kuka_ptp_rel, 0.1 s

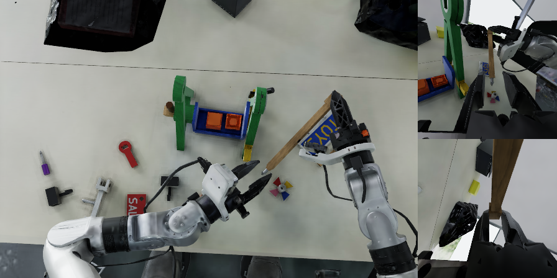R joints -26 -59 19 -7 -55 2 9, 404 -188 165, 95 28 -10, -4 45 89, 18. L joints -42 43 -67 -30 -65 -3 30, 267 -64 131, 65 -75 -13, -69 -65 32, 29. Camera 145 19 834, 24 2 -97, 10 -100 0

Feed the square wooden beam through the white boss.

R: PTP_REL {A1 0.05, A2 -0.01, A3 0.00, A4 -0.01, A5 0.00, A6 0.00, A7 0.00}
R: GRIP(0.0)
L: PTP_REL {A1 -0.07, A2 -0.13, A3 0.01, A4 -0.12, A5 0.05, A6 0.09, A7 0.38}
L: GRIP(27.7)
